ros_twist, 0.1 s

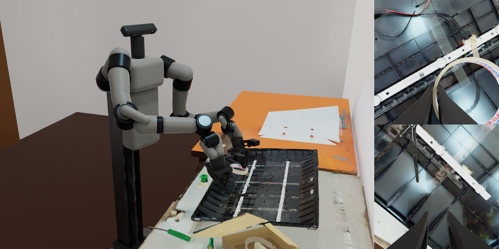R 547 -58 128, 10 19 -98, 92 -39 1, 21. L 456 238 73, 49 -15 -86, -9 -99 12, 5. Base. Camera 1286 -1093 839, -62 70 -34, 75 66 0

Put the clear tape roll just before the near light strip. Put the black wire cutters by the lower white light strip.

right_twist: {linear: {x: -0.006, y: 0.013, z: 0.004}, angular: {x: 0.04, y: 0.02, z: 0.02}}
right_gripper: {position: 0.021}
left_twist: {linear: {x: -0.045, y: -0.029, z: -0.090}, angular: {x: -0.05, y: 0.03, z: -0.04}}
left_gripper: {position: 0.000}
cmd_vel: {linear: {x: 0.000, y: 0.000}, angular: {z: 0.00}}
